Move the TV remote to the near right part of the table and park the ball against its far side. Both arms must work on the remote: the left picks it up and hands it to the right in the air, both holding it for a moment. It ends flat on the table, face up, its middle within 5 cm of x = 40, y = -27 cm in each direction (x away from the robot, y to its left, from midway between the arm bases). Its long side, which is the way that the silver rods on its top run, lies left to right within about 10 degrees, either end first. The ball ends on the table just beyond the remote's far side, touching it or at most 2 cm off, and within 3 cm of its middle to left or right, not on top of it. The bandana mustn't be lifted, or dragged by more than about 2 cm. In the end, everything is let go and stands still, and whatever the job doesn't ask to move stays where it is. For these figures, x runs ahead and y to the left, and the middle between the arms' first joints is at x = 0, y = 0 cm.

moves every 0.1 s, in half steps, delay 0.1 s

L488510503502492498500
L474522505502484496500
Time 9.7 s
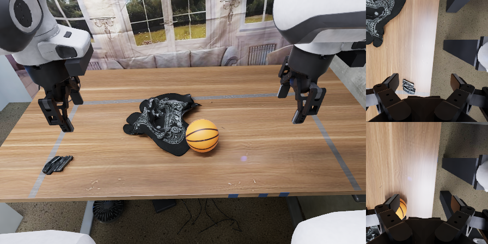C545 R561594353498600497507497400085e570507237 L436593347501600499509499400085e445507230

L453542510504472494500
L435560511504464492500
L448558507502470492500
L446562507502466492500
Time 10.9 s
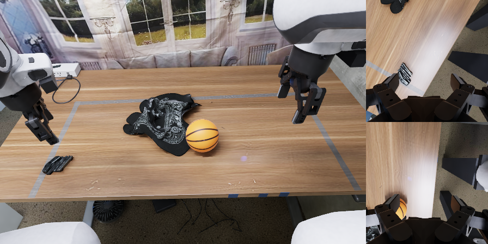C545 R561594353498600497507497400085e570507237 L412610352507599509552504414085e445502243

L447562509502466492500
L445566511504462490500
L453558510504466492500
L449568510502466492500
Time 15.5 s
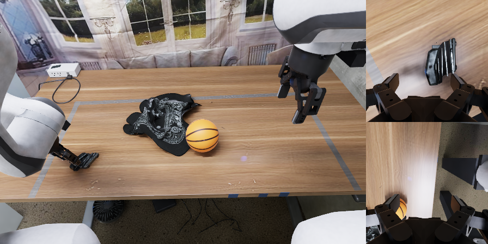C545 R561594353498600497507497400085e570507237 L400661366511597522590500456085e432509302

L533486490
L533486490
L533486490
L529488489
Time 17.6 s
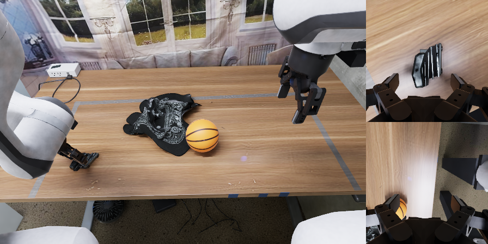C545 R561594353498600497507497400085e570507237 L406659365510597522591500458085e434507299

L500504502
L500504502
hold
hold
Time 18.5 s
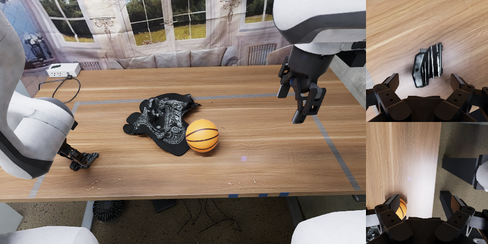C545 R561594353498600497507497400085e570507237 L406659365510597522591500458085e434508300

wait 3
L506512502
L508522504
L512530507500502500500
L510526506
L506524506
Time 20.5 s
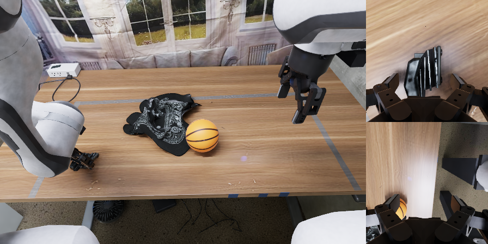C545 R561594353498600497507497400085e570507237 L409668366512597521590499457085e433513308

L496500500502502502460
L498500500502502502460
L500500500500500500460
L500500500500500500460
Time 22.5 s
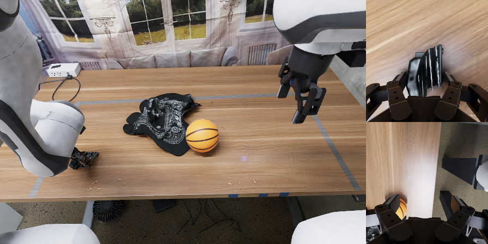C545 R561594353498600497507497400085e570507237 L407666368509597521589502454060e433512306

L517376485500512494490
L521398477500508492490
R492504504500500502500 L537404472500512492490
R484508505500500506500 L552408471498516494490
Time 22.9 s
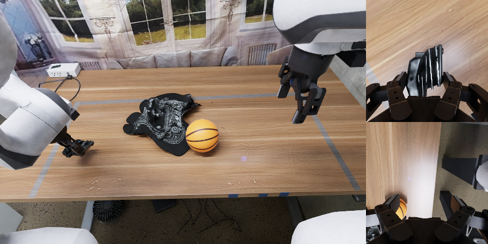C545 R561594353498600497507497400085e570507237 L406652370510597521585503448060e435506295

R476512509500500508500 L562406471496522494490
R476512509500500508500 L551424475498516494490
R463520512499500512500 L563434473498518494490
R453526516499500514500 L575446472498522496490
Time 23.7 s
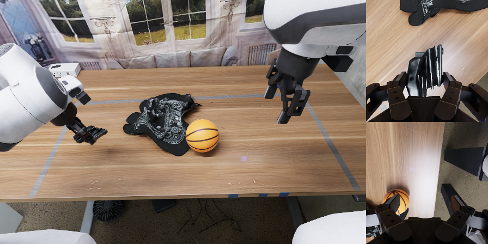C545 R553597356490599497507497400085e571505242 L423636371516597519572502430060e439500276

R437538521499500522500 L597482477496526498490
R449534516499498518500 L577484476496520500490
R449536518499498518500 L579484478496522500490
R447536519499498520500 L581484478496524500490
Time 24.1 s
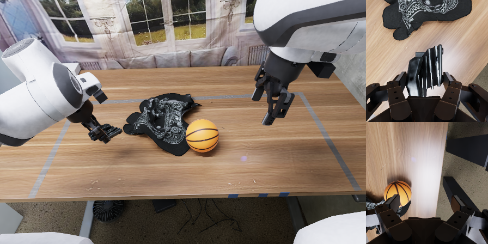C545 R546601358482598496507498400085e572504246 L435635371518597517563502422060e440500274

R439538521499500522500 L591484478496526500490
R453532516499500518500 L573486478496522500490
R451534518499498518500 L575484480496522500490
R447536519501498520500 L577484482496524498490
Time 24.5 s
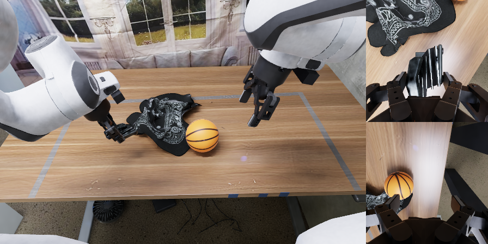C545 R538605360474597496507498400085e572502252 L447634371520597515554502416060e442500273

R439538521501498522500 L587482484496526498490
R453532518499498518500 L571482487496522498490
R453534518499500516500 L573482490498524498490
R449534521499500518500 L577482492496526498490
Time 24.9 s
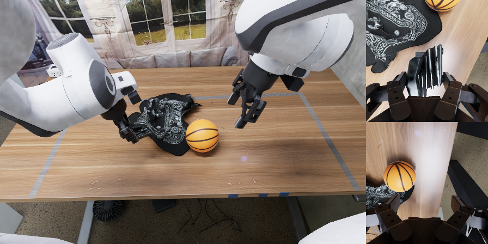C545 R531609363466594496507498400085e572501258 L459633370521597512544502410060e444500273

R441536525501500522500 L588484492496528498490
R453530522501498516500 L570486493496522498490
R453532524499498516500 L574490496496522500490
R449532527499500518500 L576492496496524500490
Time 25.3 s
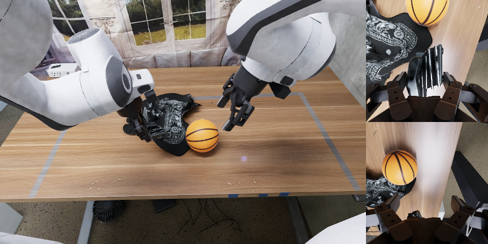C545 R524613364458591496507499400085e572500264 L471632370523597510532502405060e445500274

R442532531501500520500 L582492496494528500490
R453530528501500516500 L568494497494524500490
R459528526501498512500 L560494497494522500490
R463526524499498512500 L548494498496518500490
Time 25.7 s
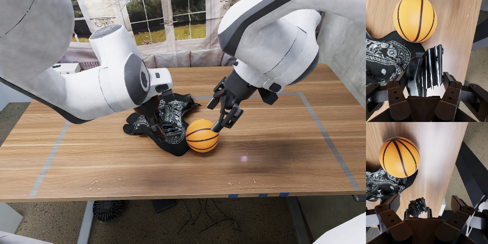C545 R517616367451587496506499400085e570499271 L483631370524597508521502402060e447500276

R467522522501500512500 L542494498496516502490
R471520523502500510500 L536494496496514502490
R475518521502500508500 L530494495494514502490
R479516519502500506500 L522496495494512502490
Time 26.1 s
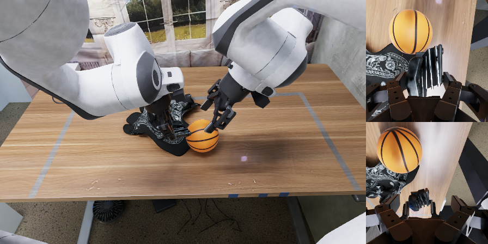C545 R512618368446584496507499400085e568499276 L490631371525597506515503401060e448501278

R481514517 L516496495494512502490
R483514515502500506500 L514496495496510502490
R483514515502500506500 L514496495496510504490
R483514515502500506500 L516494495496510504490
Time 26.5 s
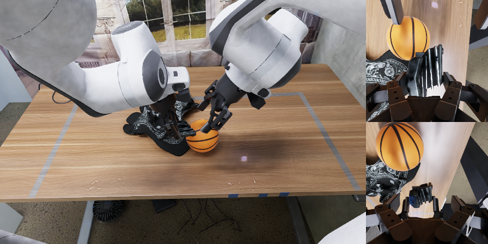C545 R510619369445583495507499400085e567499278 L493631371525597505511502401060e449501279

R487512513 L510494495496508504490
R489510511 L504494494496506502490
R493508512 L498496494496504504490
R495508512 L494496492496504504490
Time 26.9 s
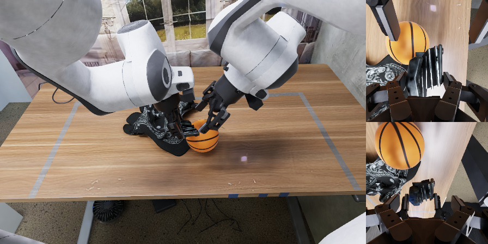C545 R509620370443582495507499400085e566499280 L496630371525597505508502400060e450501280

R496508510 L494496492496504504490
R496508508 L494496492496502502490
R498506506 L494494494
R498502504 L494494496
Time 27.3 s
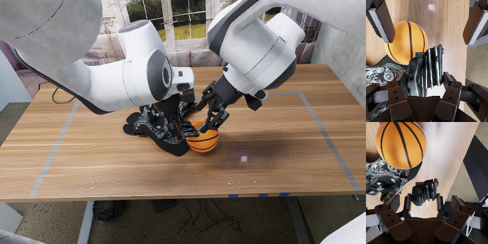C545 R508621371443582496507500400085e566500281 L496631371525597503507502400060e450501280

L494494498
L496494498
L498496498
L500496498
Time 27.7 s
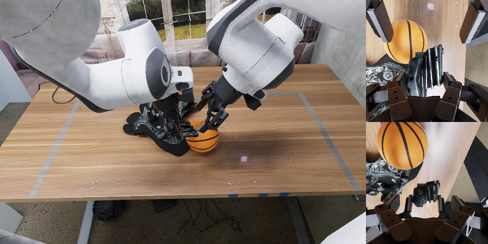C545 R508621371443582496507500400085e566500282 L495630371525597502507501400060e450501280

L500496498
hold
hold
hold
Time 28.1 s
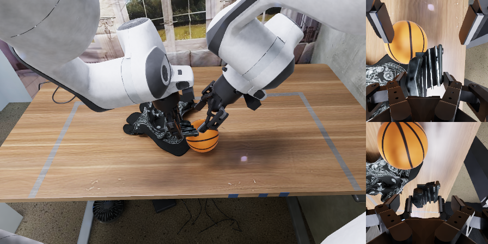C545 R508621371443582496507500400085e566500282 L495630371525597502507501400060e449501279

L498502498
L498502498
L498502496
L498502496
R492512498 L498502498
R486522497
R480530497
R482536497500498496500
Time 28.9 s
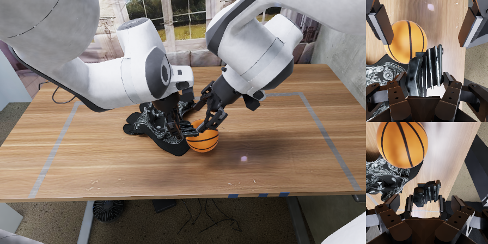C545 R507621371442581496506500400085e565500282 L495630371525597502507500400060e449501279

R484536497
R486534499
R486530501
R488522503
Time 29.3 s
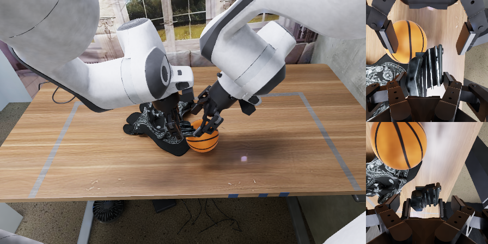C545 R505625370443582496506500400085e563500285 L495630370525597502507500400060e449501279

R488520505
R486520505
R486518505
R488516505
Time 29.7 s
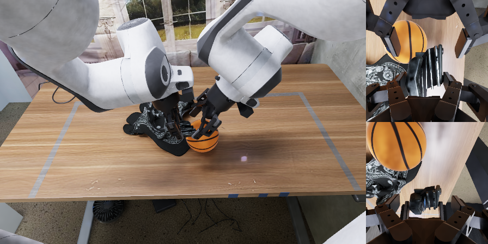C545 R504627370443582496506500400085e562500286 L495630370525597502507501400060e449501279

R492512506
R494510506
R494508506
R494508506
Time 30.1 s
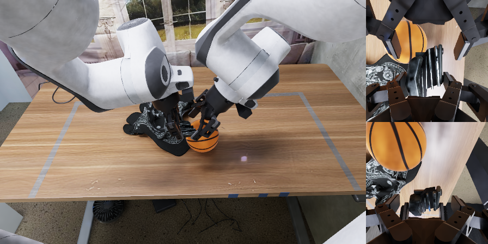C545 R503628370443582496507500400085e562501287 L495630370525597502507501400060e449501279

R496506504
R500504504500498500460
R502502502500500500460
R504498502500500500460
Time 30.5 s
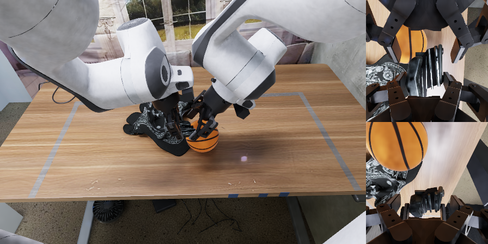C545 R502629371444582496507500400077e561501288 L495630370525597502507501400060e449501279

R504498500500500500460
R504496500500500500460
R502498500500500500460
R504498498500500500460 L502502496
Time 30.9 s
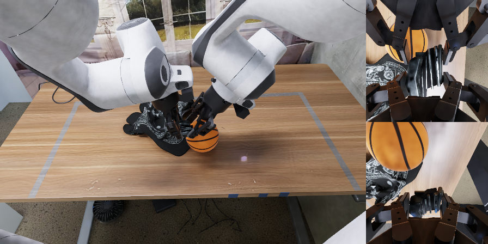C545 R502629371444582496507500400054e561501288 L495630371525597503508501400060e449501279

R504498498500500500460 L502502496
R504498498
R504498498
R504498498
R504498498
R504498498
R504498498
R502498498
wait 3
L500502498498502500525
L498502498498502500525
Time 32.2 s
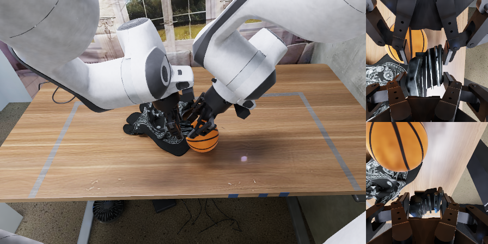C545 R503629371444582496507500400054e561501288 L495630371525597503507501400060e449501279

L498502500498500500525
L500500502500500500519
R494498498 L500496506500500500510
R494498496 L502496508
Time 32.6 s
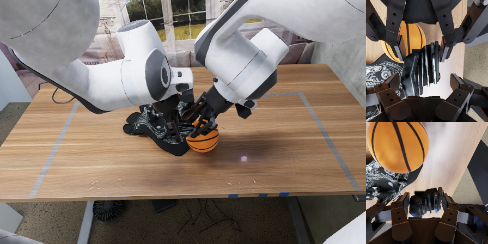C545 R503629371444582496507500400054e561501288 L495630370524597502507500400084e449501279

R494498496 L502496508
R494498496 L502496508
R494498496 L502496506
R496498498 L500496506
R498500498 L500498504
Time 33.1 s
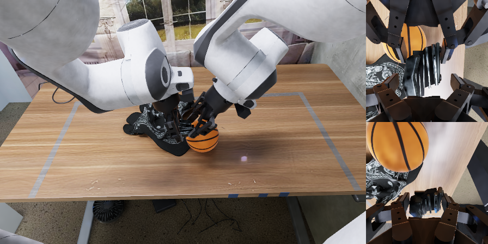C545 R503629371444582496507500400054e561501288 L495630370524597502507501400085e449501279

hold
hold
R526504501 L492484500
R554508501 L488464499
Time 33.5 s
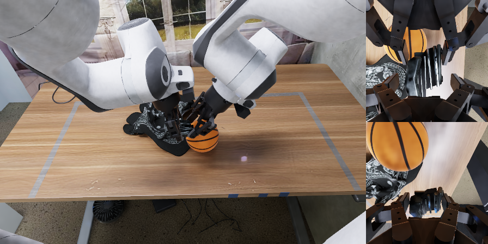C545 R503629371444583496508500400054e561501288 L495630370525597502507501400085e449501279

R582512502 L476448499
R602516501 L466438496500498502500
R608516499 L460434492
R608516497 L451442486500496504500
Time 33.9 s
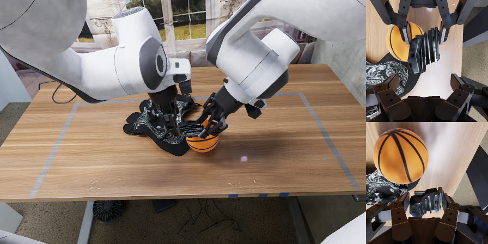C545 R513631372444583496507500400054e563501288 L493623370524597501505500400085e448500275

R602518495 L445450479500496506500
R600520495 L439458475500496508500
R570514493 L453474478500496506500
R568520495500500504490 L449480473500496506500
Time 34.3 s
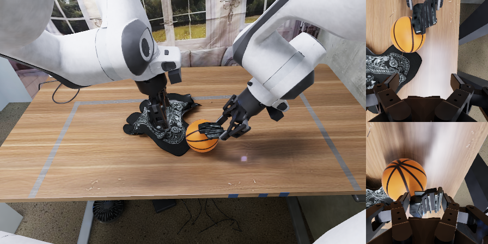C545 R528634372444583496507500400054e566501289 L486615369522598501505500400085e445499267

R572528498 L443484469500496508500
R584538498 L434484467500496508500
R568536499 L449488471502496506500
R570544499 L447486471502496506500
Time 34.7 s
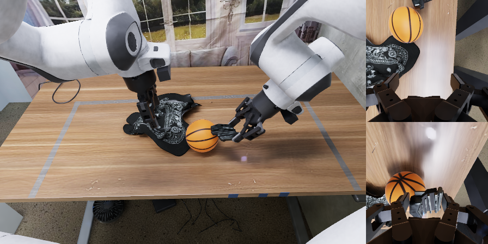C545 R538636372443582497506501400054e567501290 L478612367518598500505499400085e444499262

R570552501 L445486469502498506500
R578560504 L436484467502498508500
R562550507 L449488473502498506500
R564556511 L447486471502498506500
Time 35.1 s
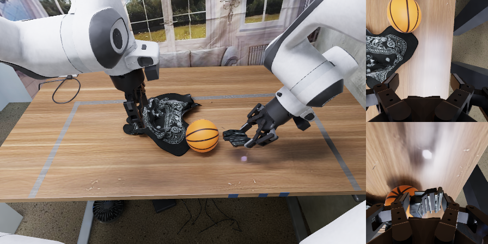C545 R547642371443582497506500400054e568502295 L471609364515599500506500400085e443500256

R561562515 L445486469502500506500
R567572515 L438484467502500508500
R553560515 L451488474
R553566517 L447486471502500504500
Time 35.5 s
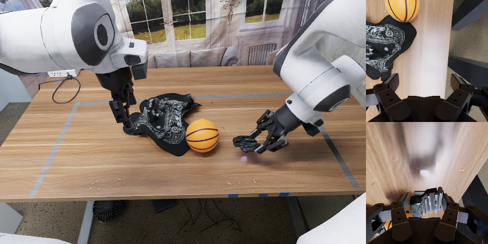C545 R556649370444583495508500400054e568505302 L463606362511599500507499400085e442500251

R555572519 L441484469502502506500
R555572519 L437484469500502506500
R551570517 L430482466502502508500
R543562516 L432482467502502506500
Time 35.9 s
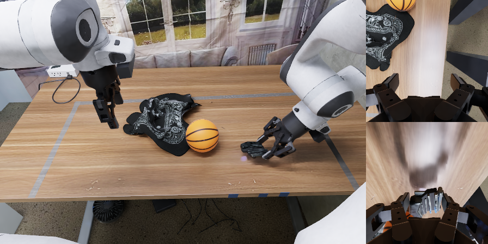C545 R564657371444583495508499400054e568509311 L455603359507600500507499400085e442501246

R531552516 L436484467502502506500
R519538517 L457490474
R511530517 L465494478502502504500
R507524516 L471496481
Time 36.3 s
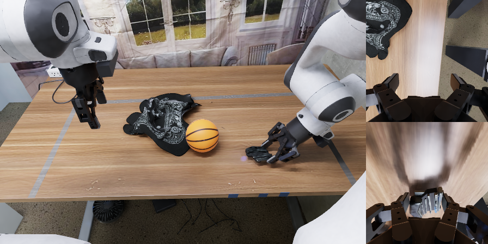C545 R568662371444583494508498400054e569512317 L446600356503600499508499400085e442503241

R505522514 L471498481
R505522512502504504490 L473498483502502502500
R504520510502504504490 L475500483
R504520510502504504490 L479500485
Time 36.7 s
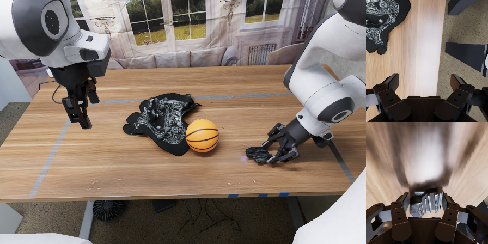C545 R569664371444583494508498400054e568513319 L442598354502600499508499400085e443503239

R504520510502504504490 L481500485502502502500
R503520512504504504490 L481500485
R503520512504504504490 L483502485
R504518510504504504490 L489504487
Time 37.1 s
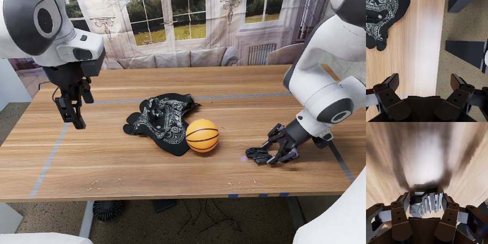C545 R569665371444583494508498400054e568514319 L439597353500600499508499400085e443504237

R504518510 L493506490
R504516510 L496508492
R503514512 L498508492
R504514508502502502531 L498508494
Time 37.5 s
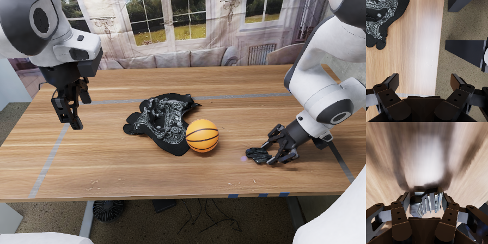C545 R569665372444583495507499400054e568514320 L438597352500600499507499400085e443504236

R502510506500502502531 L500504498
R500506504500500502531
R498502502500500500524 L500500504
R500500500500500500515 L500500506
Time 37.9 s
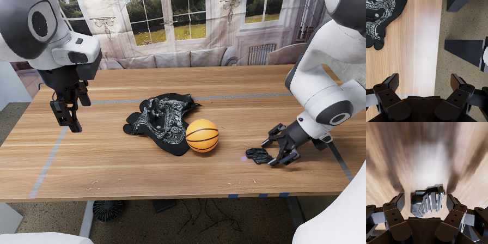C545 R569667373443582496506500400074e569516322 L437598351500600499507499400085e443505235

R500500498500500500506 L500502506
L502502506
L502502504
hold
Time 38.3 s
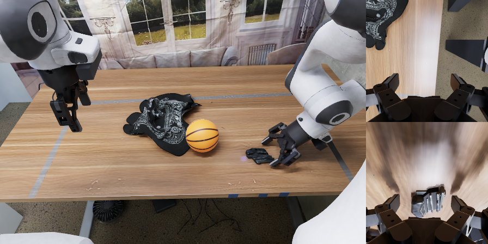C545 R569667373443582496506500400085e569516322 L437598351500600500507500400085e443505235

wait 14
R498470500500500492500
R496440500501500486500
R466410504501498472500
R436386507502498458500
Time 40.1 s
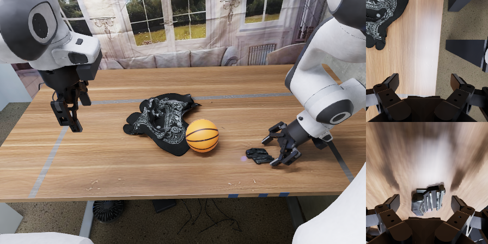C545 R569665373444583496507500400085e568514319 L437598352500600500507500400085e443505235

R397380509504498450500
R371384510509498446500
R361392507509500446500
R363402507511500446500
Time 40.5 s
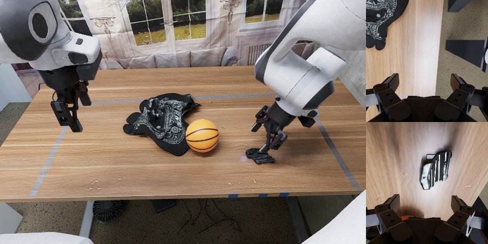C545 R556650376465594494511498401085e564505303 L437598352500600500507500400085e443505235

R383418508510502452500
R401434511512504459500
R417446514512504463500
R445462517509506472500
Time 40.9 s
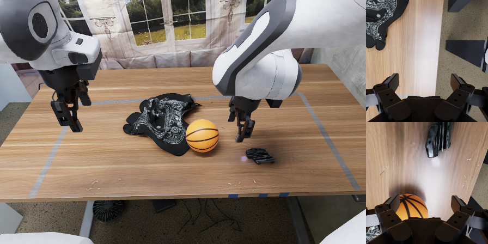C545 R537639376488599496513498401085e563501292 L438598352500600500507500400085e443505235

R441468521507504474500
R433470523505504472500
R417470526506504468500
R427478524505504474500
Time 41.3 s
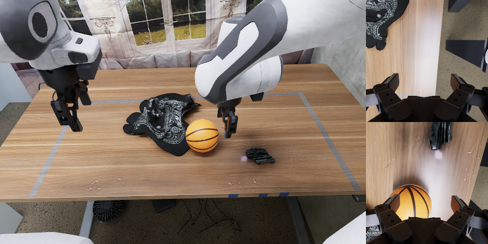C545 R528635377501600499513499401085e561501290 L438598352500600500507500400085e443505235

R421490526505502474500
R420500530505502472500
R412504532508502468500
R426504530507504474500
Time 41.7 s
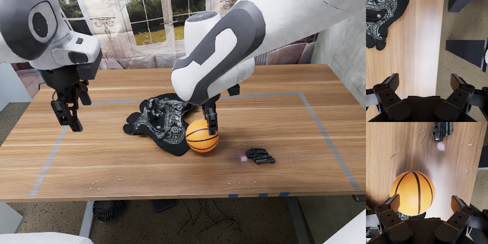C545 R517633378512599500514498401085e556503293 L438598352500600500507500400085e443505235

R424520532507504476500
R426532534507502476500
R426540534507502474500
R436534531507502478500
